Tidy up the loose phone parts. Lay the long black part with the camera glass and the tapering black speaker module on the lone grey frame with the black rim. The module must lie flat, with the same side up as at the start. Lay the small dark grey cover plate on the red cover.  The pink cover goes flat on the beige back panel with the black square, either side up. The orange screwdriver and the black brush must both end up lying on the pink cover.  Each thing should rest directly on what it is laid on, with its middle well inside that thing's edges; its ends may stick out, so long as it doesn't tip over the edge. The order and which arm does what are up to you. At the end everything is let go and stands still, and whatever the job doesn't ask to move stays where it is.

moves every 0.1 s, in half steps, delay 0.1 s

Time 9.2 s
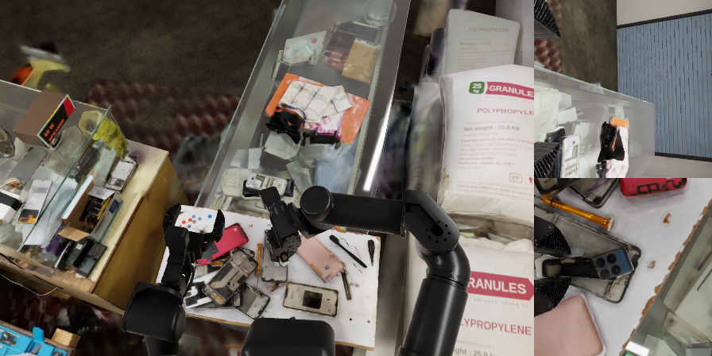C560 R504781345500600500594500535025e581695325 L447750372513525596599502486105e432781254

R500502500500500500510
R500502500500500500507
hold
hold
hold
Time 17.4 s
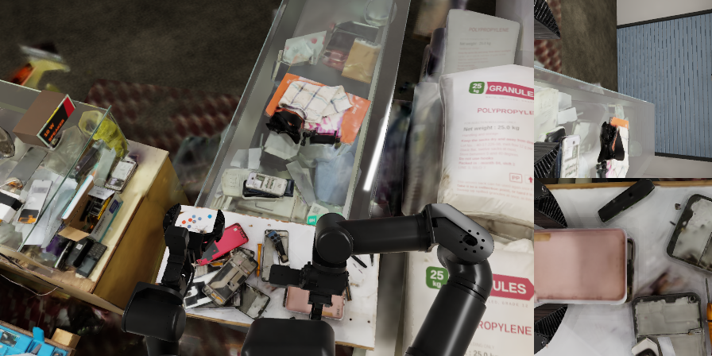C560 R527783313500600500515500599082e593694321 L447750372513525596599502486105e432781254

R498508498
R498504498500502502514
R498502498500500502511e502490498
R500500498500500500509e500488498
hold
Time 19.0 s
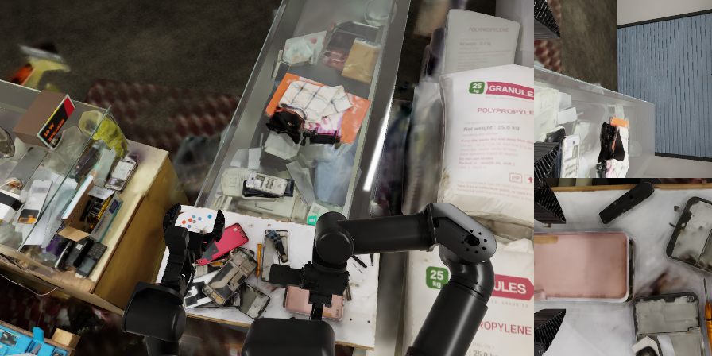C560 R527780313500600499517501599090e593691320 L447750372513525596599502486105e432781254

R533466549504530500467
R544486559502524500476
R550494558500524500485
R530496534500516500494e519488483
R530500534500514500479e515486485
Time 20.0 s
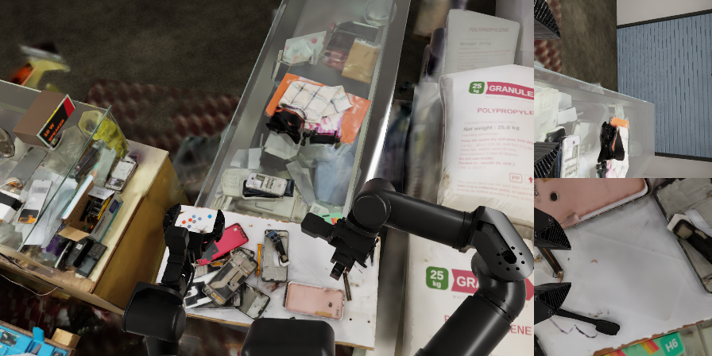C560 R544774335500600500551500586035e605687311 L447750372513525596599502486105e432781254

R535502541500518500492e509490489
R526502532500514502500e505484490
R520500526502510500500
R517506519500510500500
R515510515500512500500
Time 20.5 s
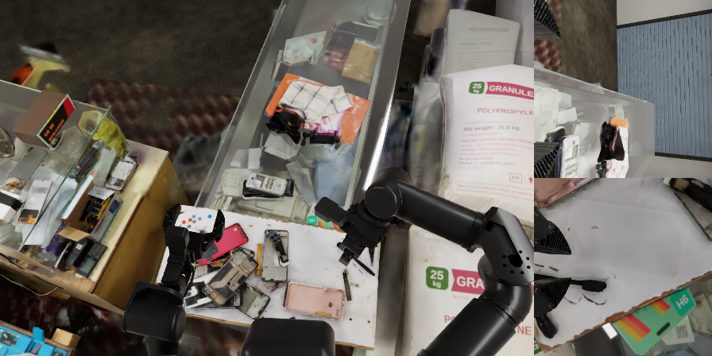C560 R551774343500600500561500580026e607686310 L447750372513525596599502486105e432781254

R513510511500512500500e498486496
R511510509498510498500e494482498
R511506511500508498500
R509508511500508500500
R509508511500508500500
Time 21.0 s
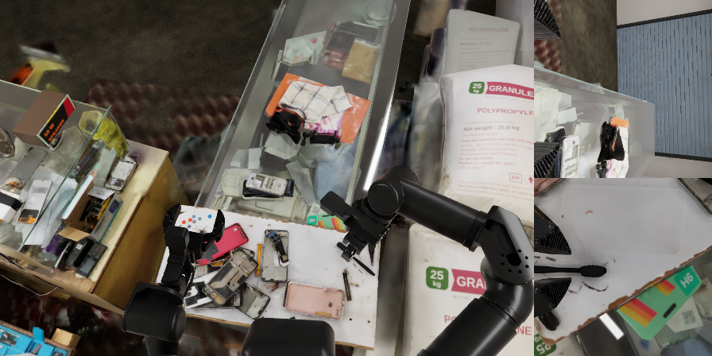C560 R553777346500600500567500574026e607684309 L447750372513525596599502486105e432781254

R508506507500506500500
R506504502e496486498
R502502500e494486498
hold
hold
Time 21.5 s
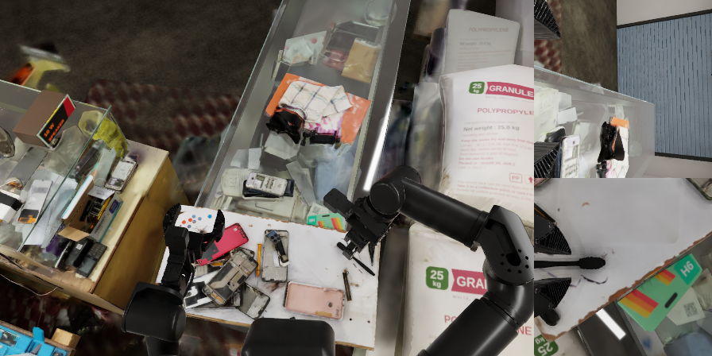C560 R554777347499600500570500571026e607683309 L447750372513525596599502486105e432781254

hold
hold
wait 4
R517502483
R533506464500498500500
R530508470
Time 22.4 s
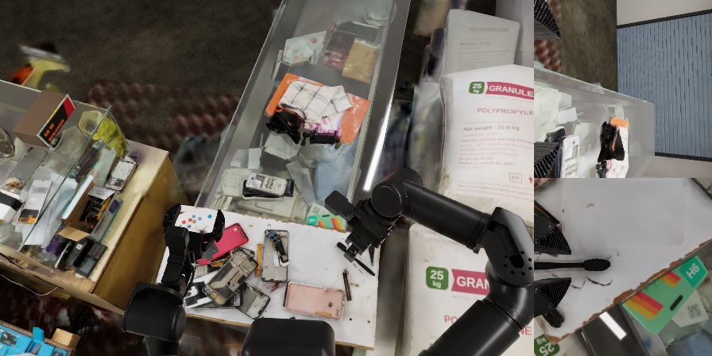C560 R556778345500600500570500572026e608683307 L447750372513525596599502486105e432781254

R519506481500498498500
R511512493
R506520498
R504522500e498496500
R502520498e496492500
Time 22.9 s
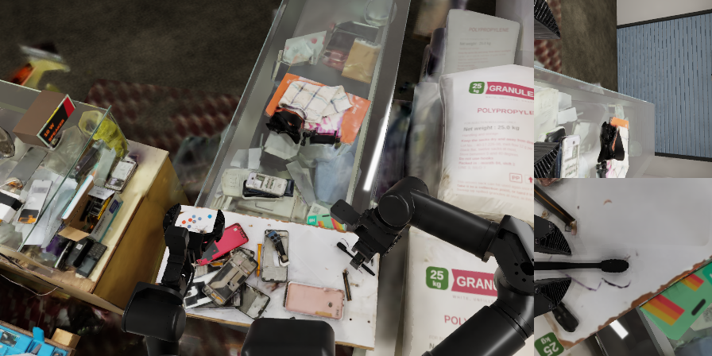C560 R559781341500600500569500573026e612685304 L447750372513525596599502486105e432781254

R502512500
R502508500
R502504500500500500473
R502504498500500500473
R504504500500500500483
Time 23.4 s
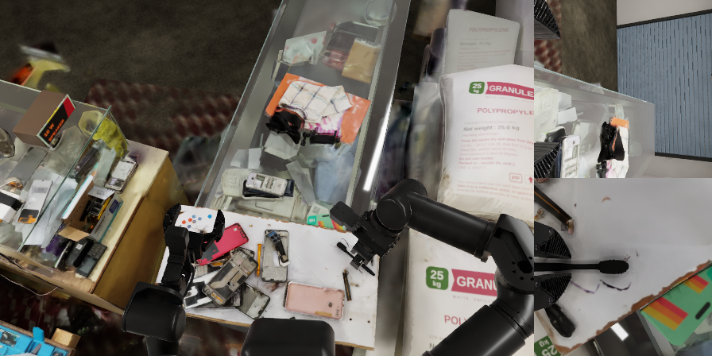C560 R559783341500600500569500573013e612684305 L447750372513525596599502486105e432781254

R502502500500500500491
R502502500500500500491
R502502500500500500491
R502494500
R502484500
R502472502
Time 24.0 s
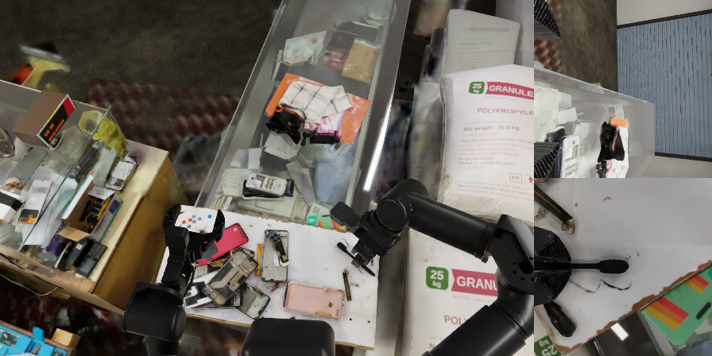C560 R560783341500600500569500573009e612684304 L447750372513525596599502486105e432781254

R502466504
R498478506e494476494
R498490506e494482498
R502496502
hold
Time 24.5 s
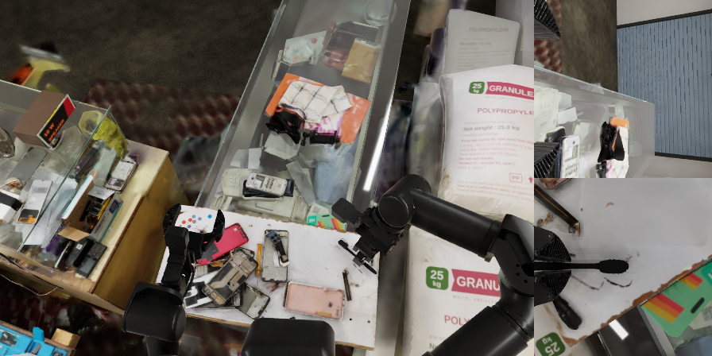C560 R560778341500600500569500573009e611680303 L447750372513525596599502486105e432781254

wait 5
R483496481500484500491
R465490463500468500491
R449492452500468500491
R448496450500472500491
R452498450500476500491
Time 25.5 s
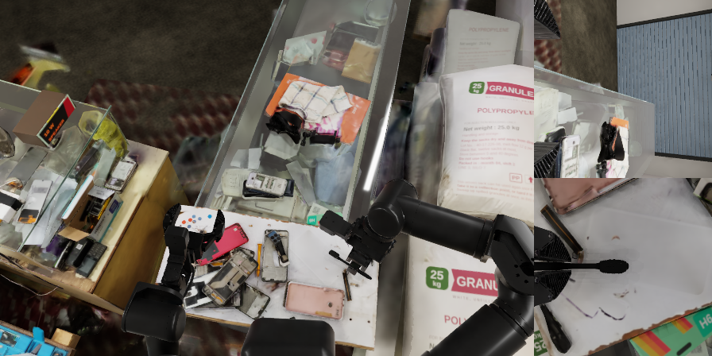C560 R553777334500600500554500584009e609679305 L447750372513525596599502486105e432781254

R449498452500476500491
R449500452500474500491
R449500452502474502491
R450500450500476502491e463478515
R450500448500476500491e454476519
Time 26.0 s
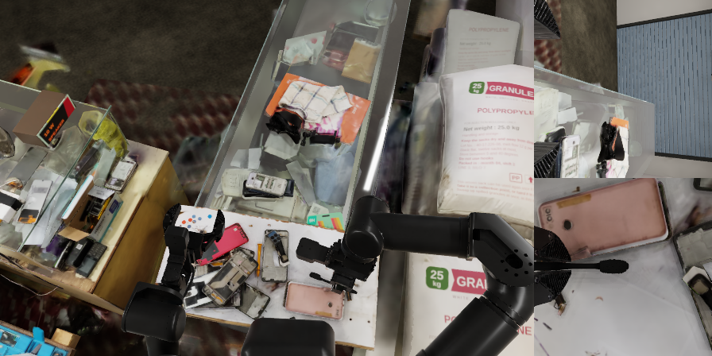C560 R540777321500600500534500594009e603676308 L447750372513525596599502486105e432781254

R453500452500476498491
R472500472500486500491
R478504478500484502491
R474508476500478502491
R474510472500478500491
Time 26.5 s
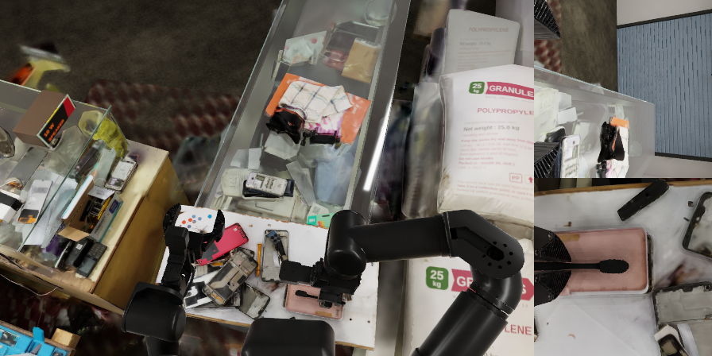C560 R532778312500600500517500599009e594672312 L447750372513525596599502486105e432781254

R483506483500486500491
R490508493
R496512498
R498512500
R500510500
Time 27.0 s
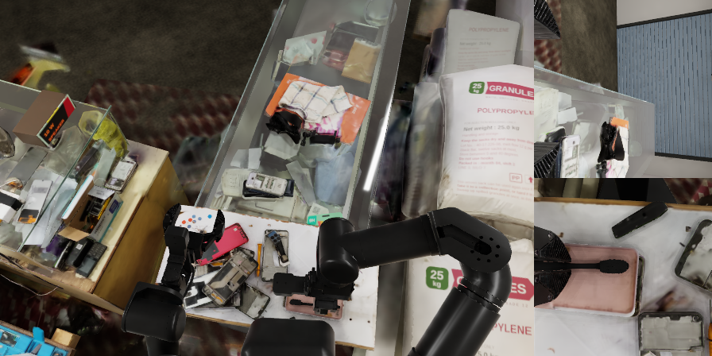C560 R529780309500600500508500600009e591674315 L447750372513525596599502486105e432781254

R498506500500500500514
R498502500500500500509
R498500500500502500506
hold
hold
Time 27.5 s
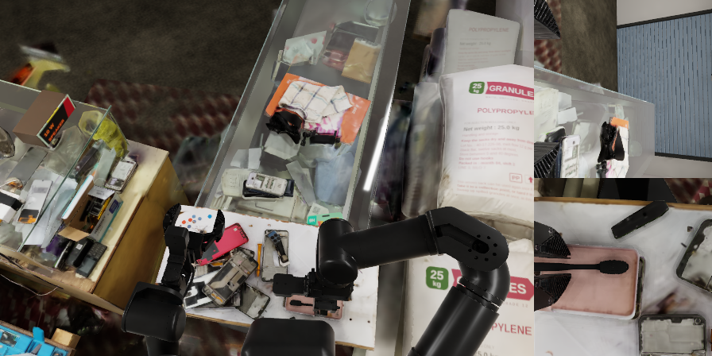C560 R529781309500600500508500600016e590674315 L447750372513525596599502486105e432781254

hold
R500486502
R500472500
R498478502
R498492502
hold
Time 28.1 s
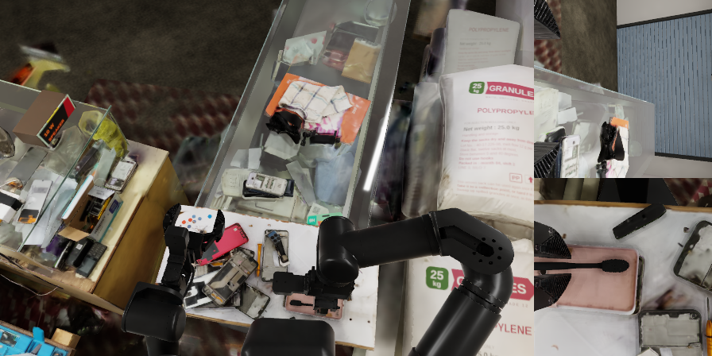C560 R529778309500600500509500600016e591672314 L447750372513525596599502486105e432781254

hold
R506490506500484500500
R513480513500468500500
R520482522500464502500
R528488530500464502500
R532494530498464502506e562540478
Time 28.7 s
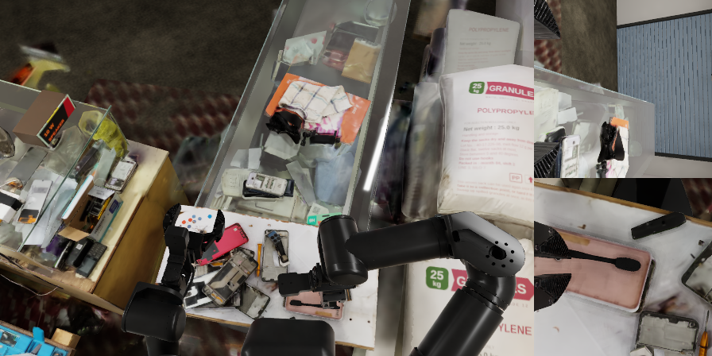C560 R533775314501600501487499599016e596677313 L447750372513525596599502486105e432781254

R530498528498464502506e566506455
R542500531498460500506
R552502534498458498500e571490433
R558504534498458496500e567496431
R558504532498460496500e559504436
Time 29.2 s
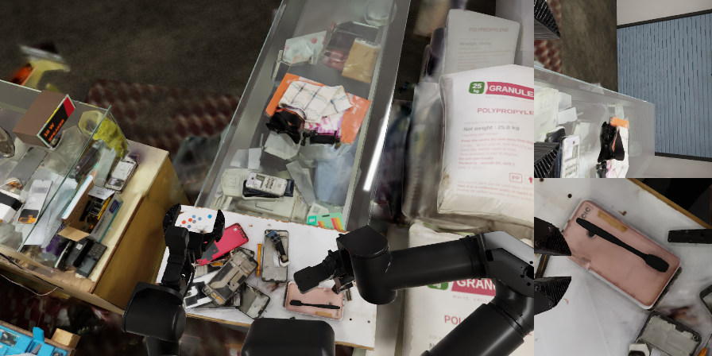C560 R540773325499600501454498589023e611681304 L447750372513525596599502486105e432781254

R552506532498466498500
R545504537498468500500
R543504537498468500506
R543502539498466500506
R541502539498466500506
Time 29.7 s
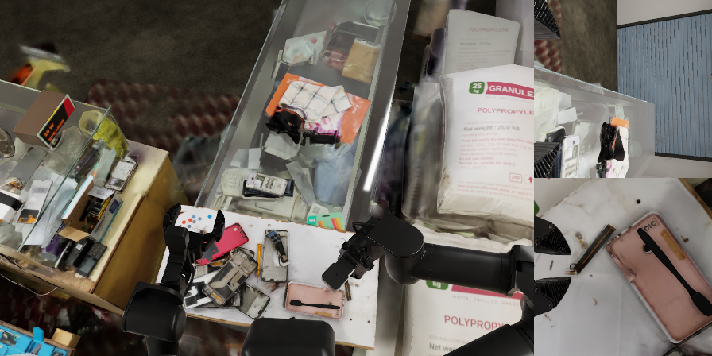C560 R552774334500600500426500567026e622684292 L447750372513525596599502486105e432781254

R541502543500468500500
R541502541500468500500
R543502539498466500500
R543504541498466500500
R539504539500470500500e495514516
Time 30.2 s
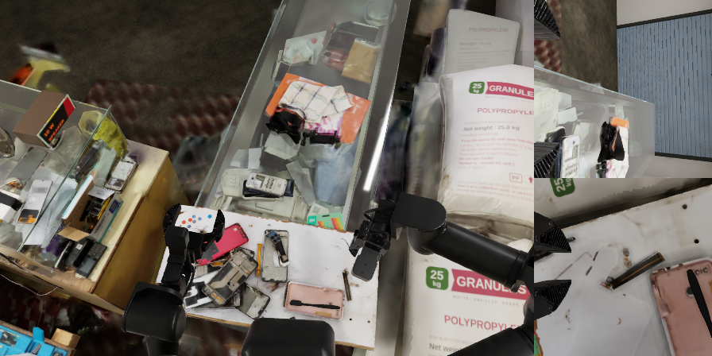C560 R562774344500600500408500539030e624687291 L447750372513525596599502486105e432781254

R522502526500482500500e497512510
R517504519500484500500
R519508519500480500500
R518508521500484500500
R515506517500488500500
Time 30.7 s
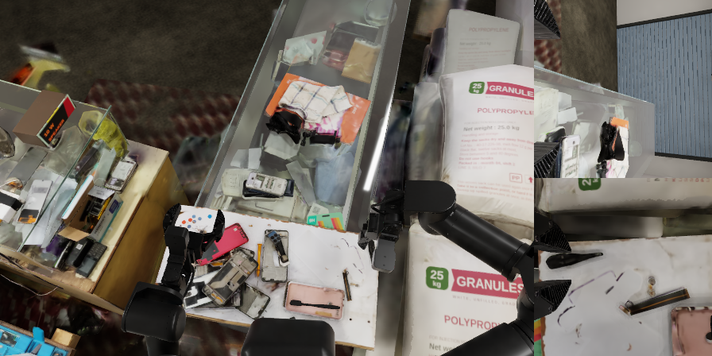C560 R568775350500600500402500520030e622688294 L447750372513525596599502486105e432781254

R507502511500492500500
R505506508500488500500
R504510506500484500500
R506514506500484500500
R506512506500484500500
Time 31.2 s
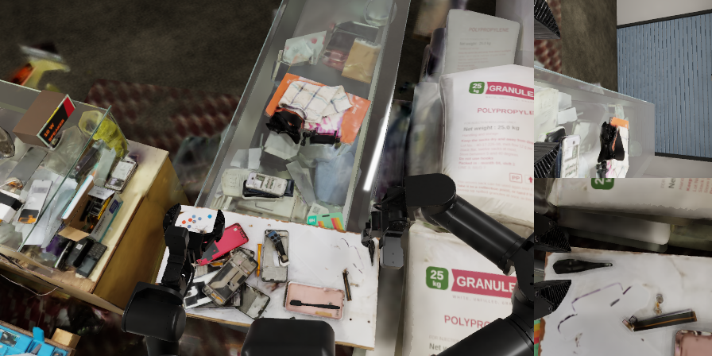C560 R570777353500600500400500508030e620688297 L447750372513525596599502486105e432781254

R504508504500488500500
R500504502
hold
hold
hold
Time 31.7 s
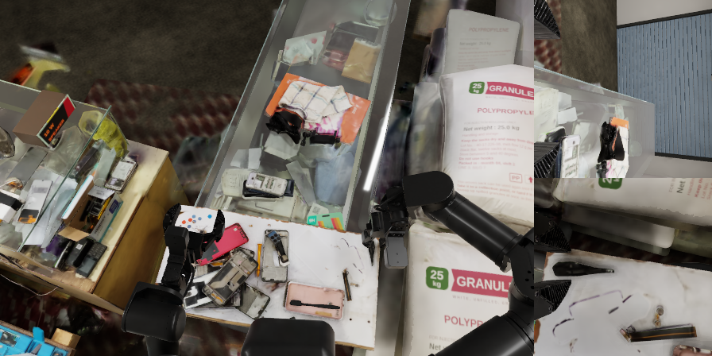C560 R571778354500600500400500501030e619689299 L447750372513525596599502486105e432781254

R496512502500492500500
R494522504500486500500
R496522500498492500500
R498518498
R500512500
R500508500
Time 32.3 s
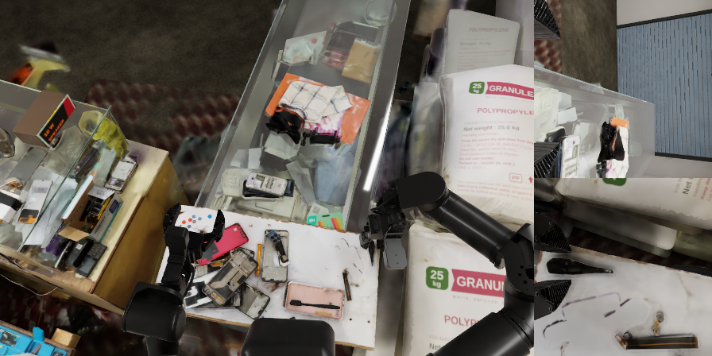C560 R570782354500600500400500495030e618690301 L447750372513525596599502486105e432781254

R500504500500500500469
R500502500500500500469
R500500500500500500479
R500500500500500500482
R500500500500500500482
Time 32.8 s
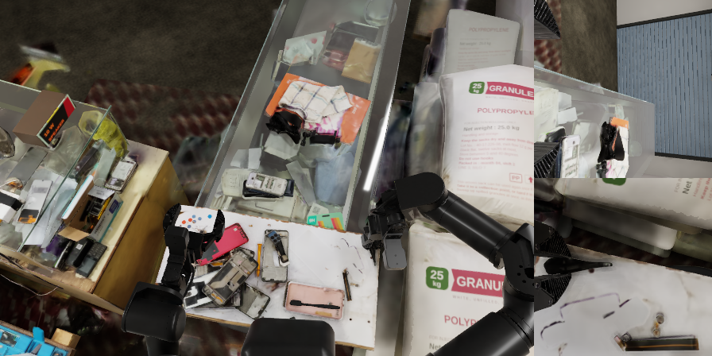C560 R570783354500600500400500495018e618690301 L447750372513525596599502486105e432781254

R500500500500500500482
R500490500
R500482500
R500466502
R502456502
R502472502
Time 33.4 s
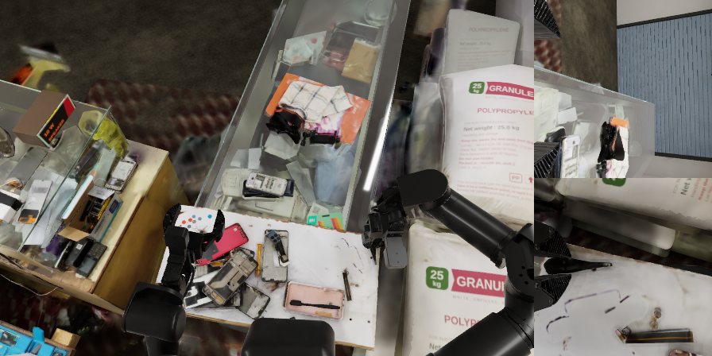C560 R570778354500600499400500495018e618689301 L447750372513525596599502486105e432781254

R502492502
hold
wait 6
R476494494500502500490
R453488490500504500490
R435492485
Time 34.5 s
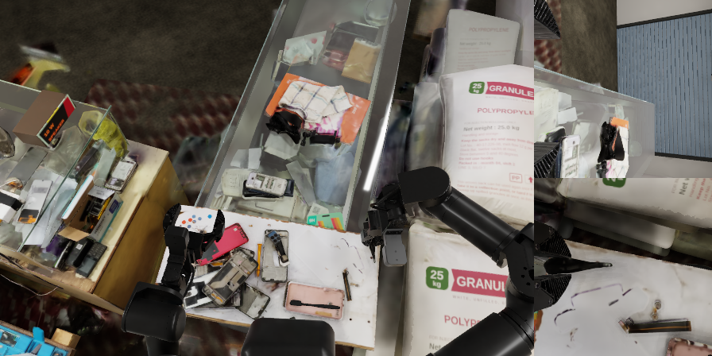C560 R567775353500600500400500497018e617687301 L447750372513525596599502486105e432781254

R431498485502502500490
R431498485500502500490
R433498487500502500490
R431500487e476502524
R431500483500502500490e476504524
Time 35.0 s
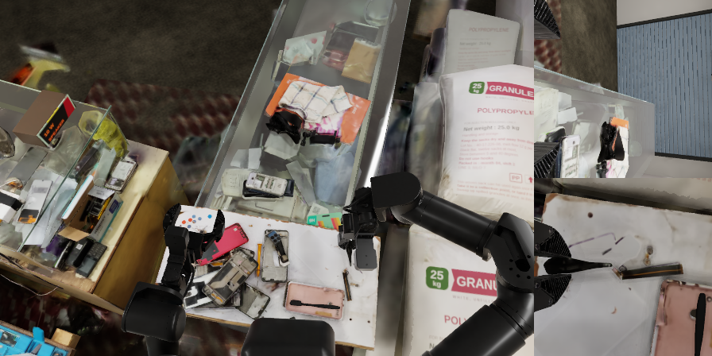C560 R550774350500600500400500500018e611684305 L447750372513525596599502486105e432781254

R427500483
R427500485500502500490
R431502485
R433502485500502500490
R429500485
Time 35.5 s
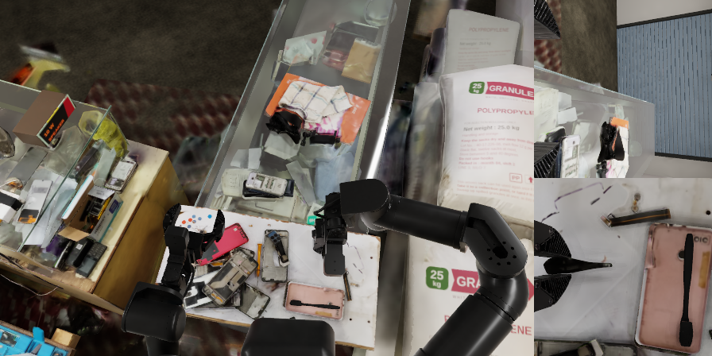C560 R532774347501600500400501503018e602683312 L447750372513525596599502486105e432781254

R429500485500502502490e462506527
R429500485e460510527
R427502483500502502490
R429500483500502500490
R429502483500502500490
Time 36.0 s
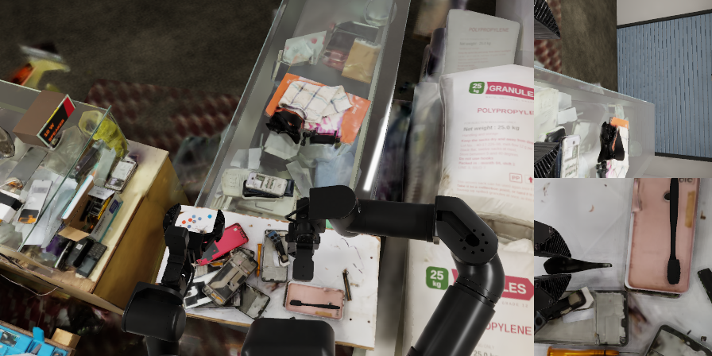C560 R515774343500600500400500506018e591683318 L447750372513525596599502486105e432781254

R427502487500502500490
R431502487500502502490
R460500493e475514512
R470510494500502502490e481520511
R468520494500504500490
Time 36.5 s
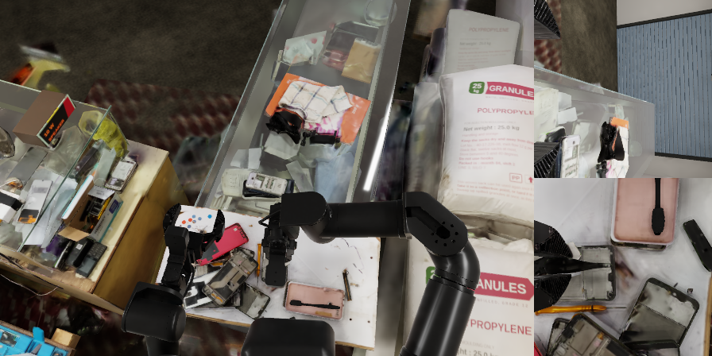C560 R501775341500600500400500508018e580683323 L447750372513525596599502486105e432781254

R467520492500502500490
R480518497
R492518499
R498516500
R500512500e504518504
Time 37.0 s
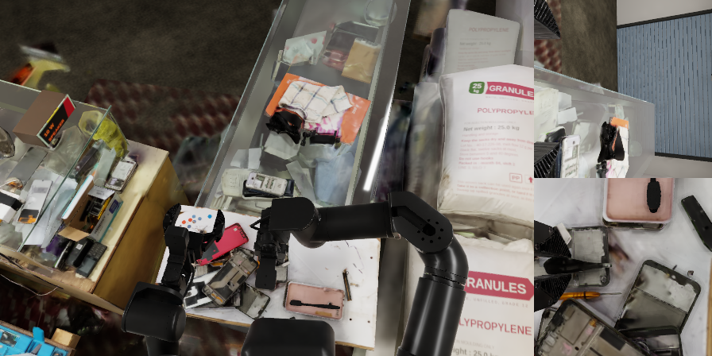C560 R496780340500600500400500510018e575686325 L447750372513525596599502486105e432781254

R498506500500502502514e506516502
R498502500500502502509
R498500500500500500506
hold
hold
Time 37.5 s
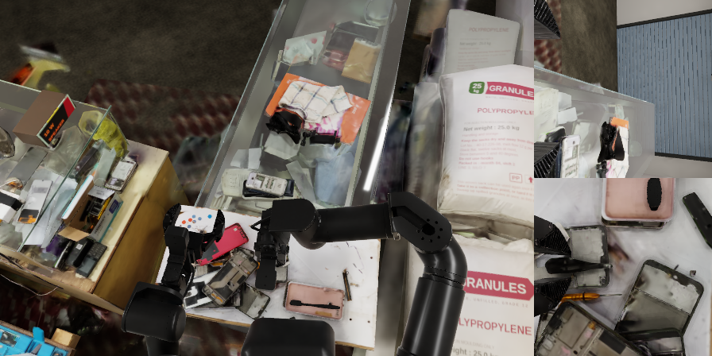C560 R496781340501600500401501511025e576688325 L447750372513525596599502486105e432781254

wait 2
R498486500
R500472500
R500476502
R500490502
hold
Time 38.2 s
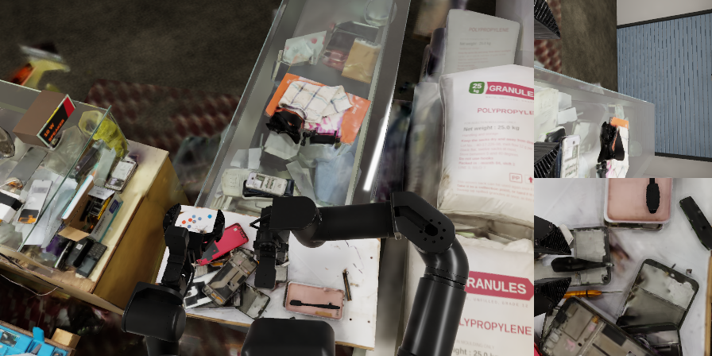C560 R496778340500600500401500510025e576687325 L447750372513525596599502486105e432781254

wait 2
R486494523500496500500
R475490540500494500500
R471490544500494502500
R484496523
R487502519502498500494
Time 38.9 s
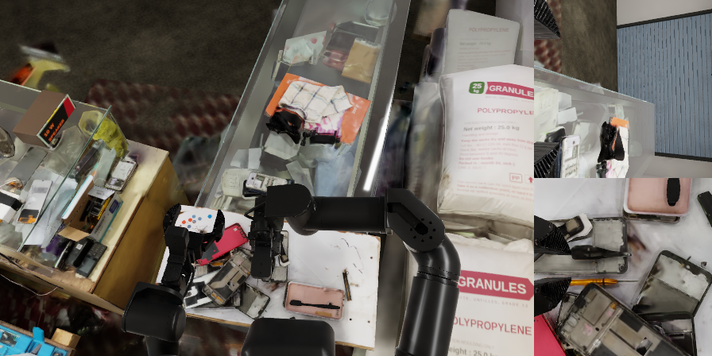C560 R492775346500600500400500506025e572688326 L447750372513525596599502486105e432781254

R485504519500496500494e485526509
R484504521e485530509
R487506517500498502500
R489504513
R489504511
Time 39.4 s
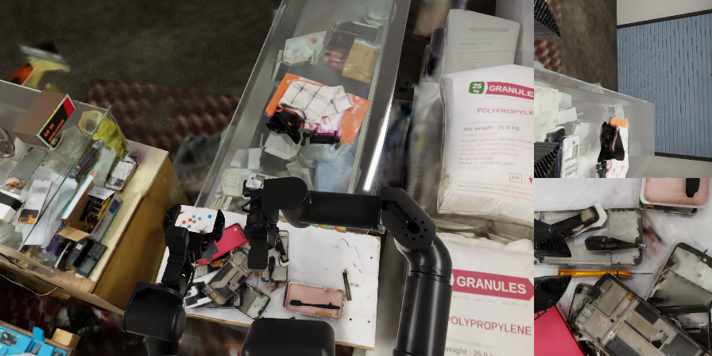C560 R489776350500600500400500504020e569692327 L447750372513525596599502486105e432781254

R489504511500498500500
R489504511e488522505
R491502511e492524505
R494504504
R496502500
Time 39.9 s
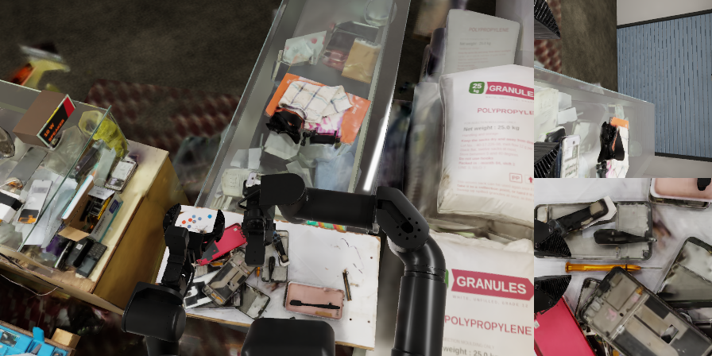C560 R487776353500600500400500503020e567695328 L447750372513525596599502486105e432781254

hold
hold
R498512502
R498524506
R500526504
R502522500
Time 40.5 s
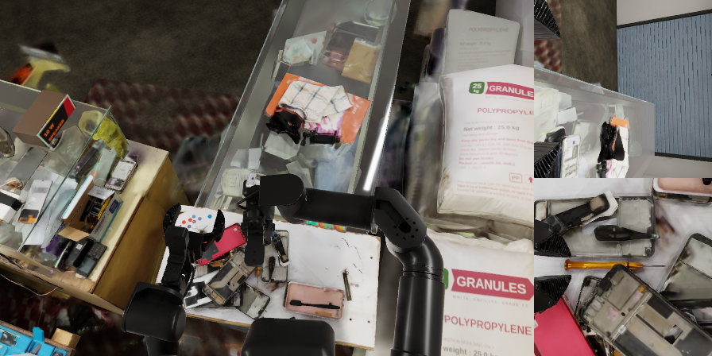C560 R487779354499600500400499503020e566697328 L447750372513525596599502486105e432781254

R500514500
R500510500e500522502
R494508500500492500500e494526504
R486504499498486500500
R488500501500492500500
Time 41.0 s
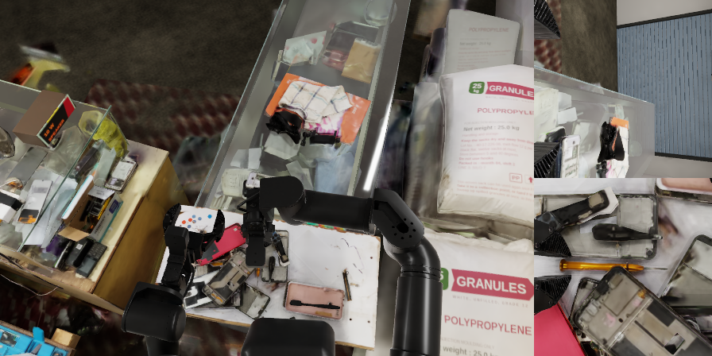C560 R486782354500600500400500499020e566700329 L447750372513525596599502486105e432781254

R492500501
R496506500
R496508500
R498508500e500520502
R500508500e502522502
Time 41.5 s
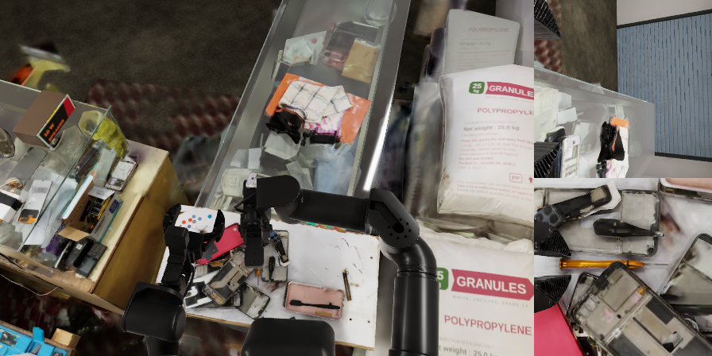C560 R485782354500600501400500496020e564701329 L447750372513525596599502486105e432781254

R498506498498500502480
R500502500498500500480
R500500502500500500484
R498500500500500500484
R498500498500500500484
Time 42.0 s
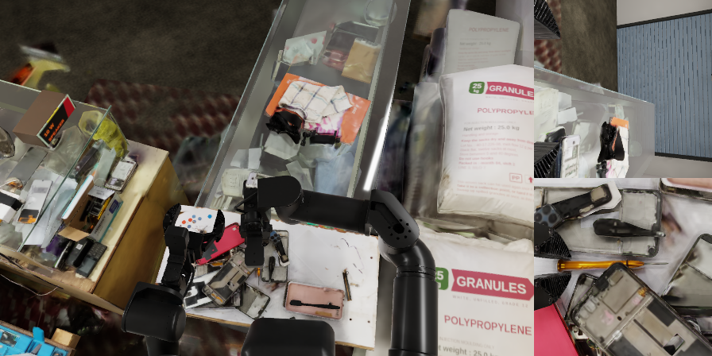C560 R485783354500600500400500496016e564703329 L447750372513525596599502486105e432781254

R502492500
R506484500
R516478501
R522476502
R522466502
R520456501
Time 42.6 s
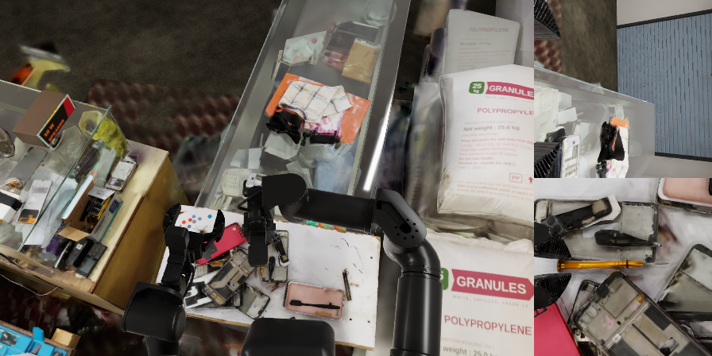C560 R488779354500600500400500496016e567702329 L447750372513525596599502486105e432781254

R512470503e516494497
R504488502e508504501
hold
hold
hold
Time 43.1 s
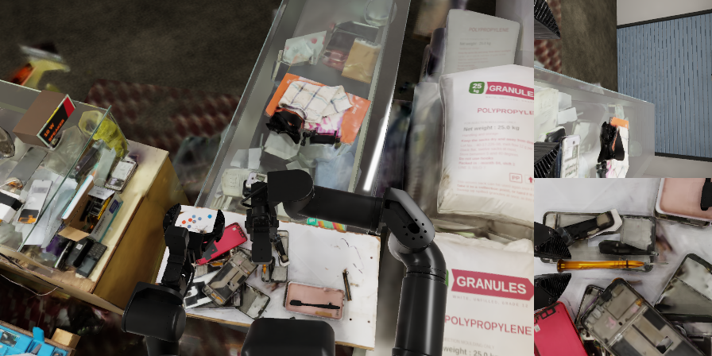C560 R490774354500600500400500496016e570700328 L447750372513525596599502486105e432781254

hold
R513498493500518500490
R523494486500534500490
R536492473500536500490
R543494465500536500490
R545498463500536500490
R545500463500536500490
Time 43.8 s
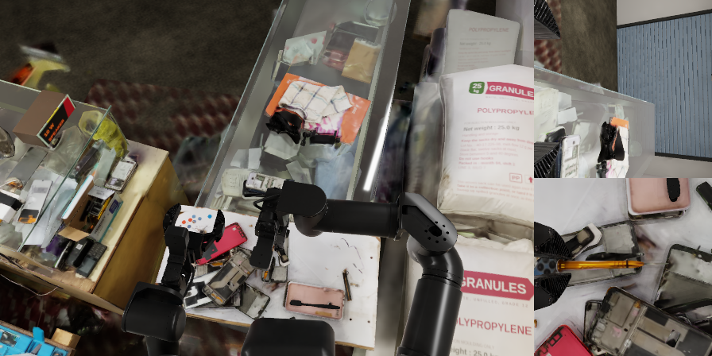C560 R498773349500600500404500527016e580699326 L447750372513525596599502486105e432781254

R545500463500536500490
R547500463500536500490
R547500463500536500490
R545500465500538500490
R543498465500538500490
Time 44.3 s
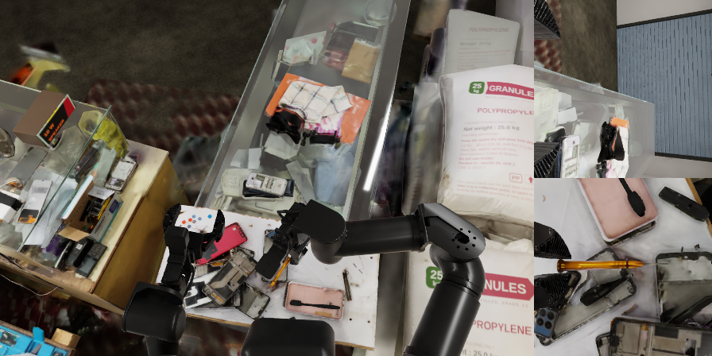C560 R510773340500600500419500559016e591698322 L447750372513525596599502486105e432781254

R543498465502536500490
R543498465502536500490
R543498465500536500490
R543500465500536502490
R543500465500536502490
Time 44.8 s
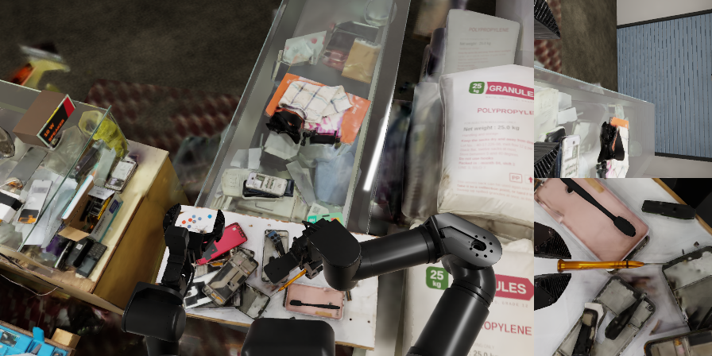C560 R522773331500600500445500584016e597698319 L447750372513525596599502486105e432781254

R543500463500538500490
R541500465500538500490
R539500465500536502490
R548488469504546502490e514402473
R559486458504554502490e523412466
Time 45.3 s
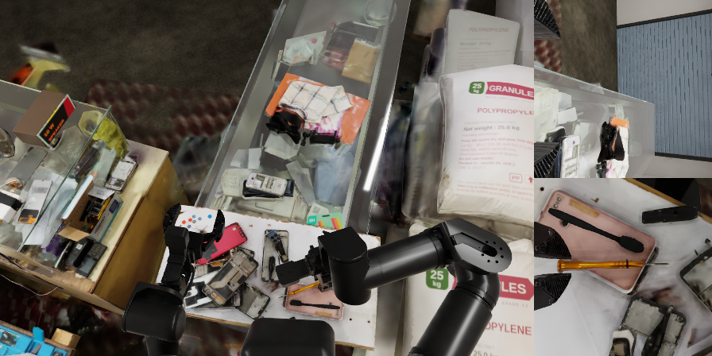C560 R531775324501600499469501595016e600698318 L447750372513525596599502486105e432781254

R566486449502562502490e536410452
R552482454502552502490e529420456
R543486463502556502490e525420454
R536496475504560500490e521430455
R525510494504542498490e512458473
